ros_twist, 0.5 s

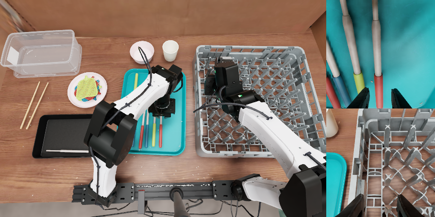R 409 -170 165, 70 -3 -71, -5 -100 0, 30. L 293 38 67, -21 2 -98, -7 -100 0, 23. Camera 70 35 793, 33 0 -94, -2 -100 -1

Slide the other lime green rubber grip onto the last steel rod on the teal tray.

right_twist: {linear: {x: 0.000, y: 0.000, z: 0.000}, angular: {x: 0.00, y: 0.00, z: 0.00}}
right_gripper: {position: 0.031}
left_twist: {linear: {x: -0.022, y: 0.057, z: 0.088}, angular: {x: 0.01, y: -0.01, z: 0.38}}
left_gripper: {position: 0.023}
